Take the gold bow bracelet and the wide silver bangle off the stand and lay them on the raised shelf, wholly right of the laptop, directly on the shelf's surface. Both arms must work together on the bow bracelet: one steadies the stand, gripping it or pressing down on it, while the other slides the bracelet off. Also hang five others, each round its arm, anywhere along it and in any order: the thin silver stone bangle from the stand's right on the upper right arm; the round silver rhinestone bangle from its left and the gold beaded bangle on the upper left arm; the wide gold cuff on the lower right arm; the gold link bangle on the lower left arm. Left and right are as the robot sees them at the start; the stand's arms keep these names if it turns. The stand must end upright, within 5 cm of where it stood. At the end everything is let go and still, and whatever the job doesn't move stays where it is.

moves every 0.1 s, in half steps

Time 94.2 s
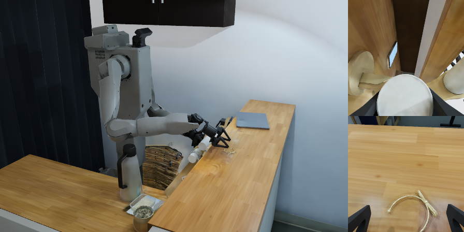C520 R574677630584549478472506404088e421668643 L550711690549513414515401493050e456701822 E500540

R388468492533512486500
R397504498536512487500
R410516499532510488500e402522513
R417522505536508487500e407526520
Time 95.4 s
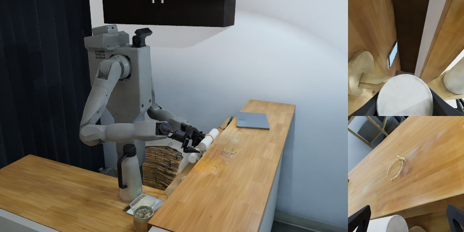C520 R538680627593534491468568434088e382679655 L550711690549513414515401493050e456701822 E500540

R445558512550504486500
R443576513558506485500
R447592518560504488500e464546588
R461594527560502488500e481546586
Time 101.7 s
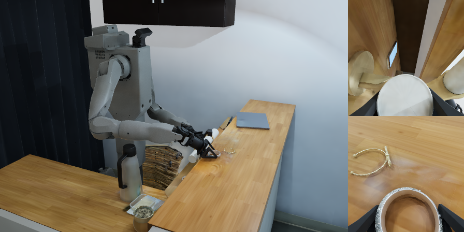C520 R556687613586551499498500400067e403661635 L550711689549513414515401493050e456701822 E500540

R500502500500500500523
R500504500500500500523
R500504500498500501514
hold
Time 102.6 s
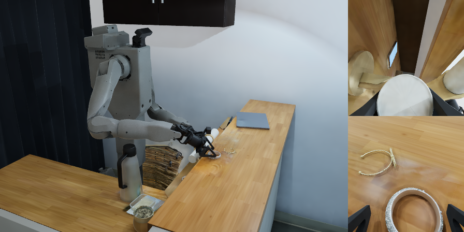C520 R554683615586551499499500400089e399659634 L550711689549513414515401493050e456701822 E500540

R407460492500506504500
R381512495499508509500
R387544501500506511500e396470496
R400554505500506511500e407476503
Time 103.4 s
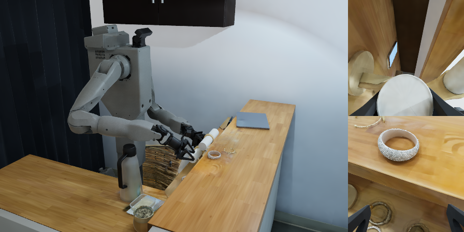C520 R526690612582556492491499400089e374652632 L550711689549513414515401493050e456701822 E500540

R430586494501506508500e450496514
R428604490503506509500
R436604488503506507500
R446596482500506506500
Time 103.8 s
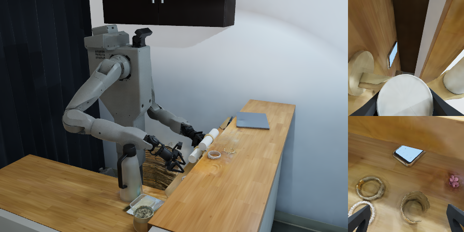C520 R513708609579560489487499401089e366651635 L550711689549513414515401493050e456701822 E500540

R462576489501504504500
R473562491503504503500
R483540494
R488528492
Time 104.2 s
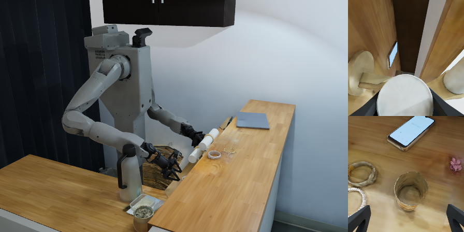C520 R509717608579561488485500401089e364654637 L550711689549513414515401493050e456701822 E500540

R492516495
R493512494
R494510496
R494510496
R494510496
R494510496
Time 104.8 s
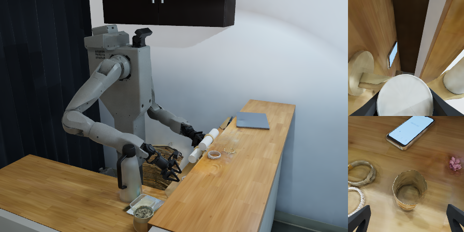C520 R509718607579561488485500401089e364654637 L550711689549513414515401493050e456701822 E500540

R495508498
R496506500
hold
hold
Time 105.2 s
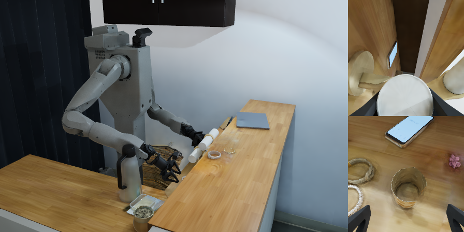C520 R508719607578561488485500401089e365654637 L550711689549513414515401493050e456701822 E500540

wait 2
R510512498500490511500
R513514495500488513500
R522508485499486515500
R526490478495488510500
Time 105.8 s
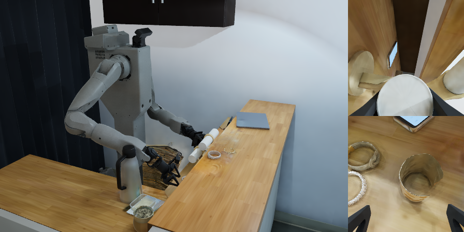C520 R508726610572569497494502400089e369654636 L550711689549513414515401493050e456701822 E500540

R531488474495486510500
R527490479497486510500
R526496478496486512500
R523496481498488511500
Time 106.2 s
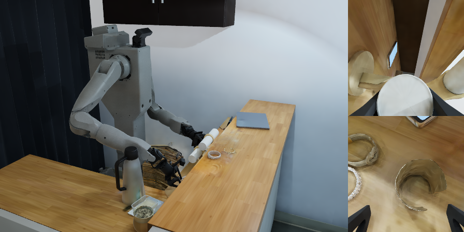C520 R511729608565576504505501400089e376654633 L550711689549513414515401493050e456701822 E500540

R521484482498494505500
R527488486
R527500492
R530502493
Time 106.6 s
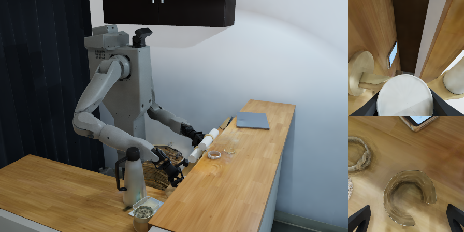C520 R515729605564577503506500400089e380655633 L550711689549513414515401493050e456701822 E500540

R525506504
R520504501
R520500501
R522498501
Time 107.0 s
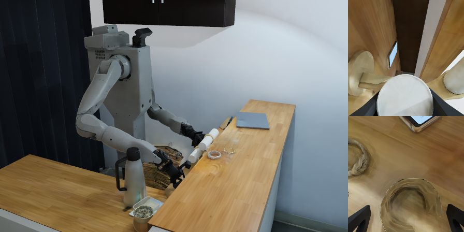C520 R518731605564577503506500400089e384657634 L550711689549513414515401493050e456701822 E500540

R520498501
R518498504
R512496504
R509492501
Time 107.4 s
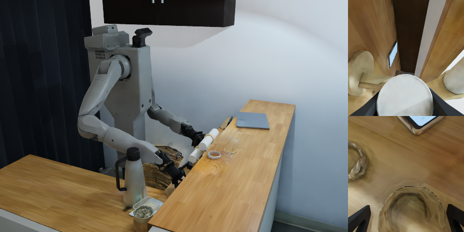C520 R520732606564577504506500400089e386659634 L550711689549513414515401493050e456701822 E500540

R506492500
R506492500
R507492502
R505492502
R505492502
R503496501
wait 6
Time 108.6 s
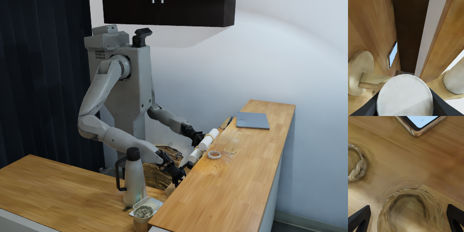C520 R520732605564577503506500400089e386659634 L550711689549513414515401493050e456701822 E500540

R502502499500500500464
R504504500500500500464
R504502499500500500478
R501504502500500500494
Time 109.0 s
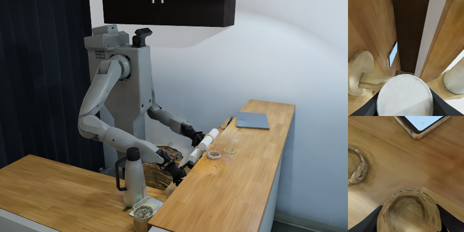C520 R521731606564576504506499400059e386659635 L550711689549513414515401493050e456701822 E500540

R498504501500500500494
R498504501500500500494
R498504501500500500504
Re499526520
Re499548539
R498510507e502560551
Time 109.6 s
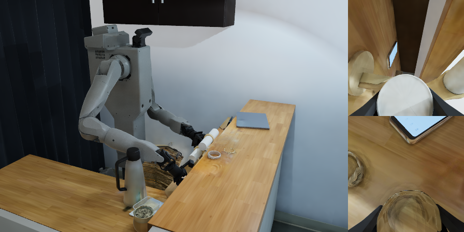C520 R522730605565576503506498400059e387664638 L550711689549513414515401493050e456701822 E500540

R495516515e503562554
R494510507e508566561
R493504494e512566566
R493504494e511552553
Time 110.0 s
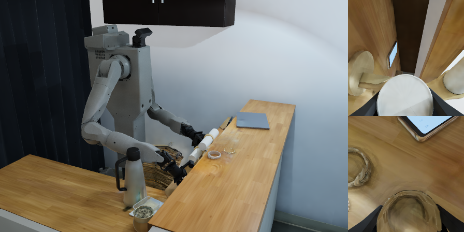C520 R523731607565576504507499400059e388673646 L550711689549513414515401493050e456701822 E500540

R491502493
R489502489
R489502487
R494502489
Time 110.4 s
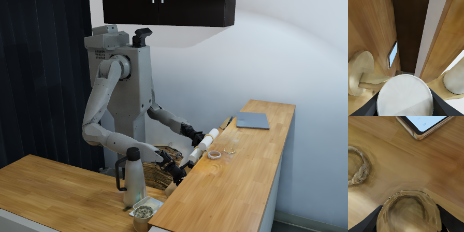C520 R521731606565576504507499400059e389675649 L550711689549513414515401493050e456701822 E500540

hold
hold
hold
R485490499502502499500
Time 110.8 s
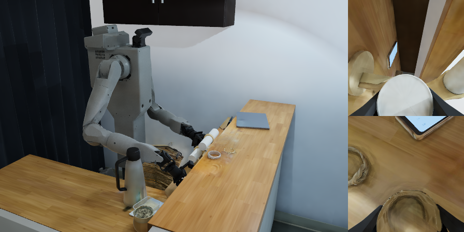C520 R521731606565576504506500400059e388677651 L550711689549513414515401493050e456701822 E500540

R470478499
R473472508515510494500
R488462519526518488500
R503460525537526484500
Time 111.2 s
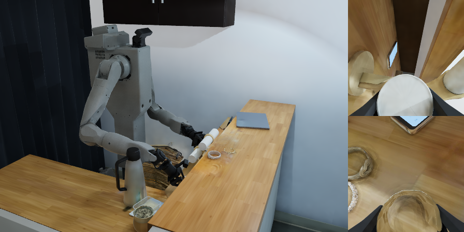C520 R515726606568573506495512401059e384679654 L550711689549513414515401493050e456701822 E500540

R512464543544526481500
R516470548549524484500e509540554
R516472543550524486500e512534549
R514464533548522486500
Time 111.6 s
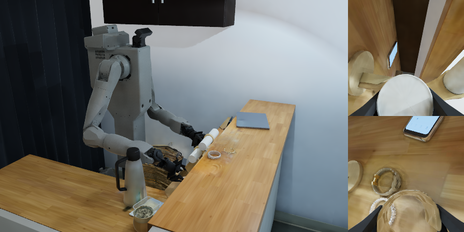C520 R517722614576563517480546414059e385686664 L550711689549513414515401493050e456701822 E500540

R515454524548522486500
R520460537553520487500
R521460539553516489500
R514456531554514491500e469474462
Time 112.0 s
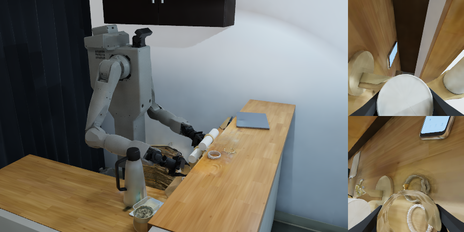C520 R520716622583550526475574438059e386689669 L550711689549513414515401493050e456701822 E500540

R507454525557516494500e472474464
R508456527558514495500e478480474
R511458534556512496500
R512464538548508497500
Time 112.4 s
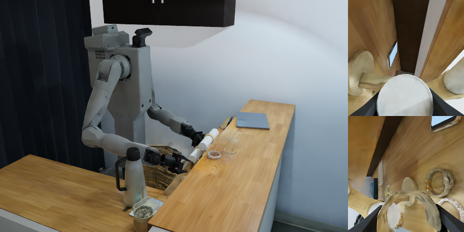C520 R521710625586539533471590468059e382686665 L550711689549513414515401493050e456701822 E500540

R514470537539504496500e487488483
R512478527522502496500e480476469
R506486511506502500500
R504482494
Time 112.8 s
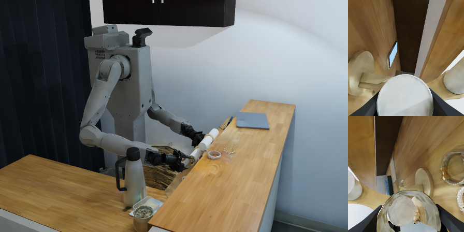C520 R522709632586534538471594482059e380684663 L550711689549513414515401493050e456701822 E500540

R506484500e496490484
R506486500e496490484
R505486496
R504486494
